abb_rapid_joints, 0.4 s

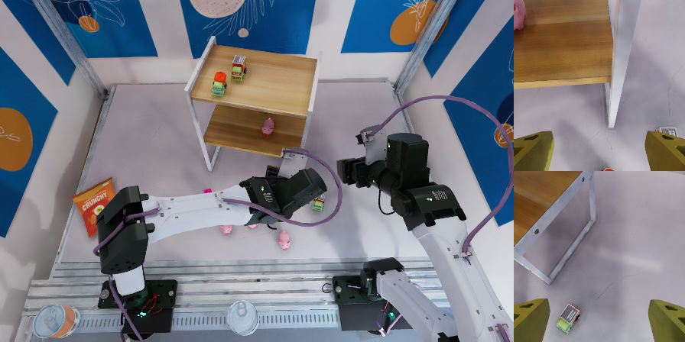R joints 8 47 50 -42 -5 -4, 267 -259 239, 76 19 -62, 25 -97 1, 64. L joints -70 106 84 -28 -42 -36, 264 -99 184, 78 -22 -58, -30 -95 -3, 57. Camera -110 -11 850, 50 0 -87, -2 -100 -1
T_ROB_R: MoveAbsJ [7.9,46.9,50.2,-41.5,-4.5,-4.4], vmax, fine, tool0;
T_ROB_R: g_MoveTo 64.2;
T_ROB_L: MoveAbsJ [-69.9,106.0,84.0,-27.6,-41.7,-36.4], vmax, fine, tool0;
T_ROB_L: g_MoveTo 57.4;

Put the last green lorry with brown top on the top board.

T_ROB_R: MoveAbsJ [-8.4,46.2,48.7,-45.6,-25.2,-21.3], vmax, fine, tool0;
T_ROB_R: g_MoveTo 64.3;
T_ROB_L: MoveAbsJ [-74.2,117.8,83.1,-12.8,-47.2,-37.3], vmax, fine, tool0;
T_ROB_L: g_MoveTo 58.3;
